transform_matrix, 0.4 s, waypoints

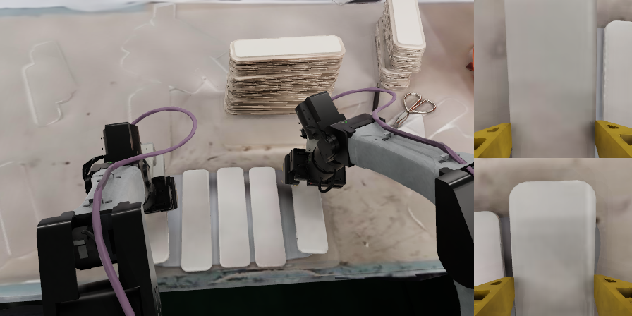R 434 2 48, 34 15 -93, 8 -99 -14, 57. L 353 311 60, 46 2 -89, 20 -98 8, 57. Camera -99 112 769, 63 4 -78, 6 -100 0
right matrix: 0.936 0.077 0.344 0.434 0.024 -0.988 0.154 0.002 0.352 -0.136 -0.926 0.048; gripper: 0.057
left matrix: 0.867 0.197 0.458 0.353 0.212 -0.977 0.018 0.311 0.451 0.082 -0.889 0.060; gripper: 0.057

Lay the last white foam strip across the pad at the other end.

right matrix: 0.928 0.086 0.362 0.435 0.036 -0.989 0.143 0.008 0.371 -0.120 -0.921 0.045; gripper: 0.052
left matrix: 0.870 0.188 0.457 0.356 0.204 -0.979 0.014 0.304 0.450 0.082 -0.889 0.050; gripper: 0.052
